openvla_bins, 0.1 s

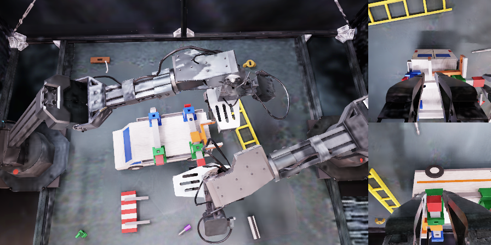R 48 122 677, -4 8 100, -99 14 -5, 19. L 75 -21 677, 0 35 94, 16 92 -35, 15. Camera 822, 1 -34 -94

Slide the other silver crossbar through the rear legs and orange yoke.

128 128 128 128 128 128 0 128 128 128 128 128 128 56
